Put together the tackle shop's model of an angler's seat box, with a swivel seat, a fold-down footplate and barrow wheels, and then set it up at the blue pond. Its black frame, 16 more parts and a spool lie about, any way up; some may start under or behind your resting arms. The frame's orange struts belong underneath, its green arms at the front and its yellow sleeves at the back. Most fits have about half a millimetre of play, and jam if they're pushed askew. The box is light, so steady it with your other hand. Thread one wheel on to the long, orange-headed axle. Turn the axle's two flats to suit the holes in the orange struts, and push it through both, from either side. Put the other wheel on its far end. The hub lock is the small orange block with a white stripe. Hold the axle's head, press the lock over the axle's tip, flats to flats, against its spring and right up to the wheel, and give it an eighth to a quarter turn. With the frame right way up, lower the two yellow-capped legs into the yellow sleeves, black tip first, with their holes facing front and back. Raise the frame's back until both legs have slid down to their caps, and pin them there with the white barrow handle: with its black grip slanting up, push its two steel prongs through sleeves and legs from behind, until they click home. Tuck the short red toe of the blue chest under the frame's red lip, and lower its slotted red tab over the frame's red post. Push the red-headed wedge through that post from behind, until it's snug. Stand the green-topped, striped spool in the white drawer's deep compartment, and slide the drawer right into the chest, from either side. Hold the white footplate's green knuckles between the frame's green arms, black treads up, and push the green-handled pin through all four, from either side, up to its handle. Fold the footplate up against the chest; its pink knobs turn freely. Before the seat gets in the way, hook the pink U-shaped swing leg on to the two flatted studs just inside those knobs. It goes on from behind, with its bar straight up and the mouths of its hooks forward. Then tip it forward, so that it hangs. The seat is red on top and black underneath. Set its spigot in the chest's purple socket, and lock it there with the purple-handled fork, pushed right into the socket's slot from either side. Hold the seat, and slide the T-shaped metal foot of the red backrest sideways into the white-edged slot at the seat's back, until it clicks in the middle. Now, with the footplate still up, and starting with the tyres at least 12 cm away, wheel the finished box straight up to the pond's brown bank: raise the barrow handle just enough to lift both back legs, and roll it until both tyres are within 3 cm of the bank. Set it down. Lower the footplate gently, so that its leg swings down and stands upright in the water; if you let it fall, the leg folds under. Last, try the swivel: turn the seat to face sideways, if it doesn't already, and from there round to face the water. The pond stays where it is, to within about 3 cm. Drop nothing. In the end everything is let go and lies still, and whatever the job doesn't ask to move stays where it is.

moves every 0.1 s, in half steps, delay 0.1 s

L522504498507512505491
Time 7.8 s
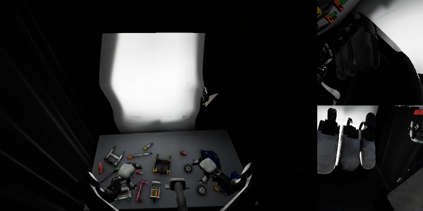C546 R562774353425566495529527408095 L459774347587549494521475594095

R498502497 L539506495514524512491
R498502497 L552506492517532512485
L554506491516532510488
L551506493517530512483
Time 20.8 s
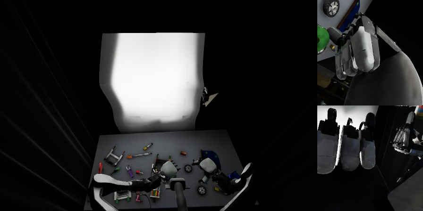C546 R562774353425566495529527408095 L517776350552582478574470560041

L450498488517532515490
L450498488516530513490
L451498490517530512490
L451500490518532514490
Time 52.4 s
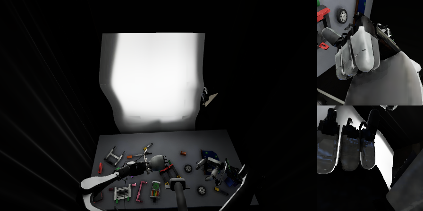C546 R566758345411488455546480414069 L495769365527596488595476520028

R492508509531492481500 L435502524488458497500
R493508511532492482500 L431502526489458496500
R493506511533492484500 L433500525489460493500
R493508508530494484500 L436502522489462493500
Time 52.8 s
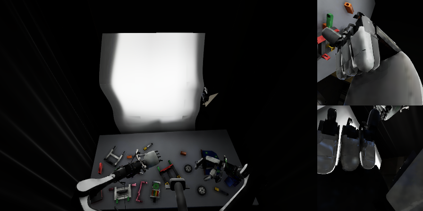C546 R565760347414511450550494414069 L483769370532594491585475546028

R492506506524494486500 L445500521492468496500
R494504505520494489500 L457502516492474496500
R497500502510498497500 L475502507496486498500
R497502502508498497500 L478502507499488498500
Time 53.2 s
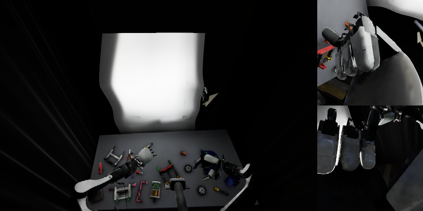C546 R564762348418527450553503415069 L474769374537593493574475563028

R496504501509498495500 L476502509499486498500
R497502502509498495500 L478500507498486497500
R498502501508498497500 L482500506498490497500
R498504501508498497500 L484500505499492498500
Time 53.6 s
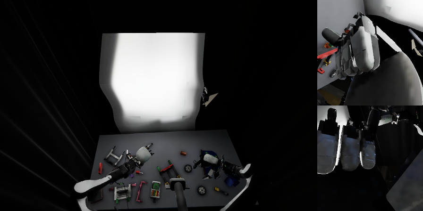C546 R564762349420532450554507416069 L470769376538592496568475569028

R497504500508498497500 L485500507499492498500
R497502500506498495500 L484500505499490498500
R498502501506498495500 L482500506499490498500
L488502504497494500500
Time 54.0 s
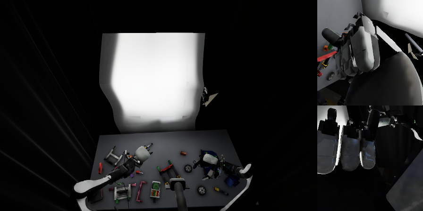C546 R564763349421537451556509418069 L468769377539592497564475572028

L494500502
hold
hold
hold
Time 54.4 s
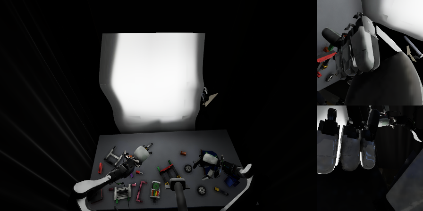C546 R563763349422539451556510418069 L467769377539592497563476574028

R495506504513496494500 L473500511499484498500
R493512508527492486500 L447500524496468495500
R491510507532492485500 L434500529495460491500
R491508507532492485500 L432500531495460491500
R492510506530490484500 L434504529494460492500
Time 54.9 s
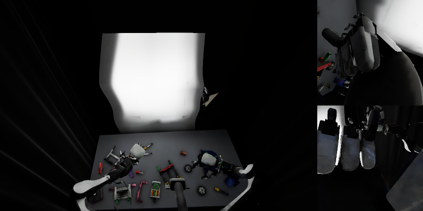C546 R563766350427552455561518423069 L459769381541591502550475583028

R492512506530490484500 L438508528492460493500
R491510507532490485500 L440514527489460493500
R491510507532490485500 L443520527487460490500
R491512507532490485500 L450534524484462490500
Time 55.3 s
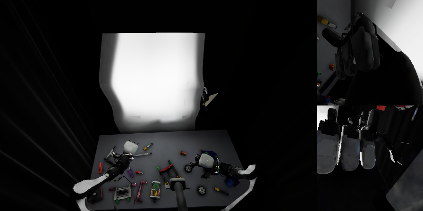C546 R562768352438570465569527433069 L445770387541590510525478594028

R492512506532490485500 L453544524483464491500
R491514505529488485500 L463556521479466489500
R488514504529488485500 L471564518476468486500
R489514506530488486500 L490574513480476488500
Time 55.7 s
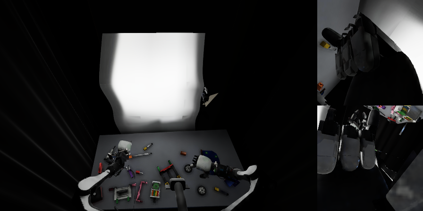C546 R560771355451585481578534448069 L433779392543590510497490599028

R488514504528488488500 L500580510483484491500
R493510501517492492500 L508560504488492497500
R490512500517492492500 L512530499493498498500
R491514505526488487500 L509508498
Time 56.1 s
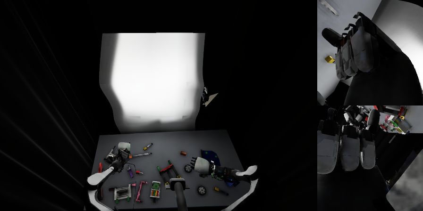C546 R559773356460591495585535460069 L432790394546588506487500599028

R489518506529486485500
R488518504530486486500
R490518503530486486500
R490520500527486486500
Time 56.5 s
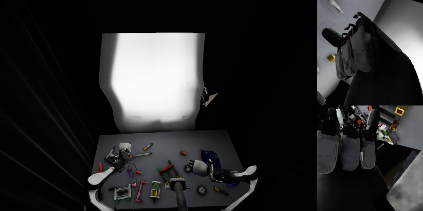C546 R558776359470594513591533476069 L433791393547588505488501599028

R491522502527486486500
R494522505529486485500
R492522503529486485500
R492524503530484486500
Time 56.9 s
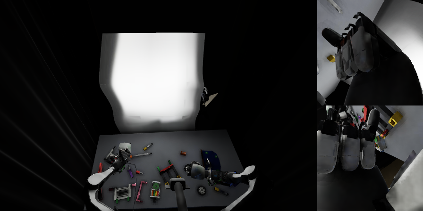C546 R557778360477592532596526492069 L433791393547588505488501599028

R492524503528484488500
R493524501527484486500
R495524504527486486500
R495522504528484488500
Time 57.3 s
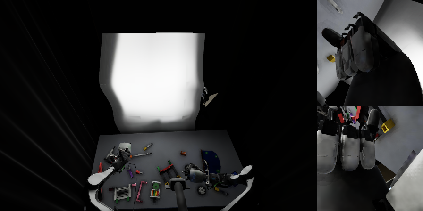C546 R555781361481585549598517508069 L433791393547588505488501599028

R495524504528484488500
R497524505529484485500
R498526507518490491500
R498526507509494495500
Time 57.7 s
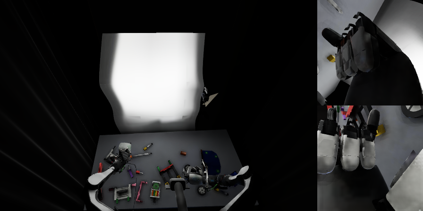C546 R554784363482574564598505522069 L433791393547588505488501599028

R498522507506496498500
R498520507
R498518507503498498500
R496518508505498496500
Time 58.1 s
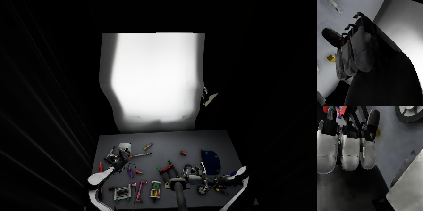C546 R553787364482572567597503524069 L433791393547588505488501599028

R498516507
R498510504
R498504501
hold
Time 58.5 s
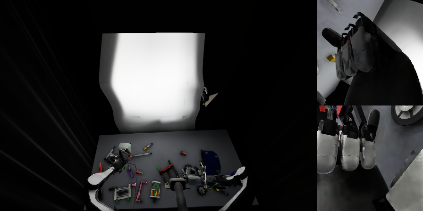C546 R553790365482571568597501525069 L433791393547588505488501599028

hold
R501512507 L502512503502498499500
R500520513503502500500 L504522505502496499500
R498522514 L499524506501496502500
R497522510 L508524504
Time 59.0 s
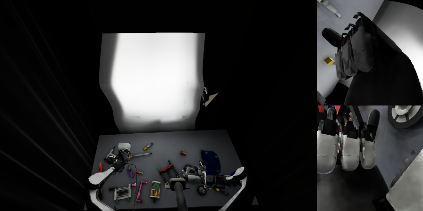C546 R553792367482570569597500525069 L432792394547588508484499599028

R498518507 L510520503499498498500
R498514507 L506516501
R496514508 L506516501
R496514508 L507518499
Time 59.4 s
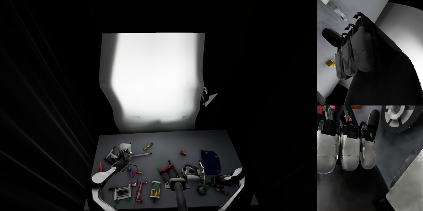C546 R553795368483570569597500524069 L433795395548587509483500599028

R497512505 L507516499
R498506501 L506508501
L503504500
hold
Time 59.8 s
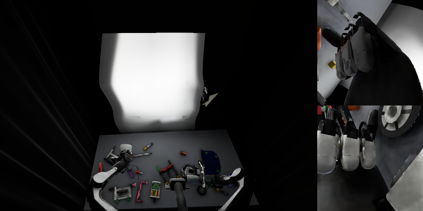C546 R552796369483570569597500524069 L434797395548587508483500599028

hold
R499504498497500500496 L503504500500502500496
R499506498 L502506499
R499504498500500500460 L502506499498500501471
R499504498500502500460 L502504499498500501472
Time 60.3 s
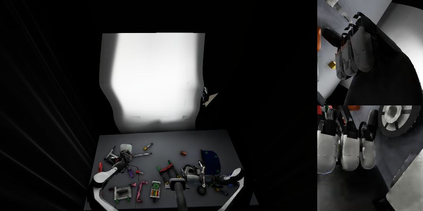C546 R552796369482570569597500524069 L434798395548587508483500599028

R498504497498500501460 L503502500499500498484
R500504497497500500460 L503500500499500498484
R500502497497500500460 L503500500500500500484
R500502497500500500460
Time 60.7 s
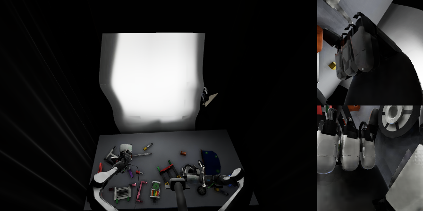C546 R552796369482570569597501524059 L433798395548588508483500599020

hold
hold
hold
hold
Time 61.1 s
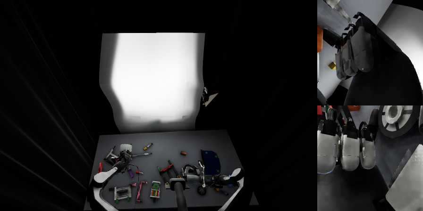C546 R552796369482570569597501524059 L433798395547588508483500599020

R497474500494506505490 L511458494502506499490
R496446498490510510490 L518416488503510498490
R494444502488512514490 L534412478505512493490
R496454511491514517490 L529426472508510497490
R496468511492516516490 L528444465506512501490
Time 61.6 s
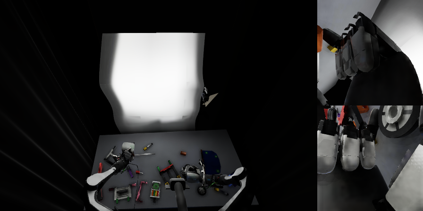C546 R552791369482574564598508517059 L440787392549587505492499600020

R491474507490516516490 L540448463506514498490
R487474506489514519490 L543448464505514496490
R486472508491514517490 L540448463504514499490
R485472510488518520490 L535448467506512498490
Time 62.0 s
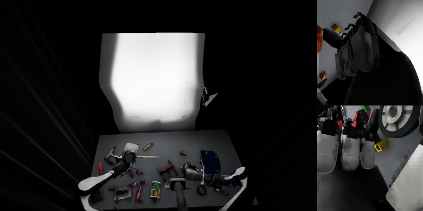C546 R550788369481578560598519505059 L449778385550587502502496600020

R480472511483520524490 L538452467505510496490
R476470511483522526490 L519470479503506498490
R476470511484522525490 L505486493
R475470510484522525490 L494496499
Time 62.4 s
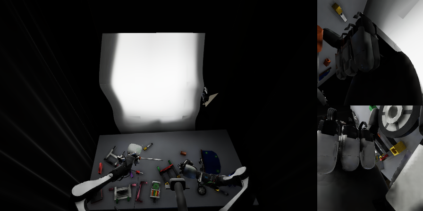C546 R547785371478582553593533488059 L456771379552586500509494599020

R475472510484522525490 L491496502
R476472511484522525490 L493496501
R476472511483520526490 L493498501
R475474510481520525490 L494498502
